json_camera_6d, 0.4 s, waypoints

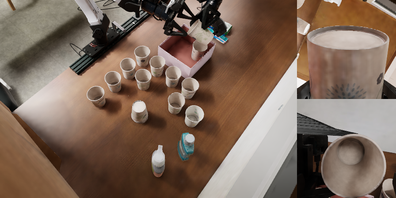R 155 -282 839, 88 48 2, -43 79 -43, 92. L 192 -262 837, -45 80 -39, 41 -20 -89, 66. Camera 871, 0 -46 -89
{"right": {"position": [0.155, -0.282, 0.839], "rotation": [0.222, -0.374, -0.900, -0.428, 0.792, -0.435], "gripper": 0.092}, "left": {"position": [0.192, -0.262, 0.837], "rotation": [0.794, 0.561, 0.236, 0.406, -0.199, -0.892], "gripper": 0.066}}

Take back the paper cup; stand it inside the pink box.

{"right": {"position": [0.163, -0.278, 0.825], "rotation": [0.194, -0.374, -0.907, -0.455, 0.784, -0.421], "gripper": 0.092}, "left": {"position": [0.193, -0.263, 0.835], "rotation": [0.795, 0.563, 0.228, 0.402, -0.207, -0.892], "gripper": 0.061}}
